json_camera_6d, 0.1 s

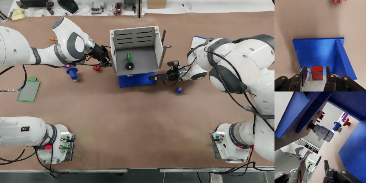R 90 -84 917, -98 14 -11, -14 -20 97, 40. L -163 -184 874, 48 25 84, -11 -93 34, 38. Camera 935, -1 -35 -94
{"right": {"position": [0.090, -0.084, 0.917], "rotation": [-0.118, -0.969, -0.216, -0.141, -0.199, 0.970], "gripper": 0.040}, "left": {"position": [-0.163, -0.184, 0.874], "rotation": [-0.869, 0.255, 0.424, -0.108, -0.934, 0.340], "gripper": 0.038}}

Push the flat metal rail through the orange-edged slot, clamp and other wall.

{"right": {"position": [0.090, -0.084, 0.917], "rotation": [-0.117, -0.969, -0.216, -0.141, -0.199, 0.970], "gripper": 0.040}, "left": {"position": [-0.178, -0.193, 0.845], "rotation": [-0.867, 0.259, 0.426, -0.110, -0.933, 0.343], "gripper": 0.038}}
